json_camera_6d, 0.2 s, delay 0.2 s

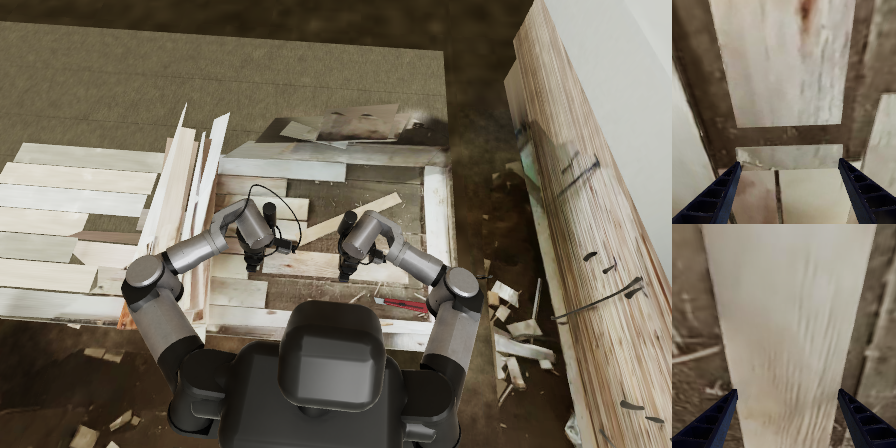R 18 137 1178, -13 40 91, -8 91 -41, 79. L -258 106 1163, -10 41 91, -8 91 -41, 78. Camera 1141, 1 -42 -91
{"right": {"position": [0.018, 0.137, 1.178], "rotation": [0.988, 0.125, 0.090, -0.077, 0.908, -0.413], "gripper": 0.079}, "left": {"position": [-0.258, 0.106, 1.163], "rotation": [0.992, 0.114, 0.062, -0.079, 0.907, -0.414], "gripper": 0.078}}

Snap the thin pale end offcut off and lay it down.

{"right": {"position": [0.018, 0.137, 1.178], "rotation": [0.988, 0.124, 0.091, -0.076, 0.908, -0.412], "gripper": 0.093}, "left": {"position": [-0.245, 0.108, 1.147], "rotation": [0.996, -0.022, 0.091, 0.056, 0.919, -0.391], "gripper": 0.062}}
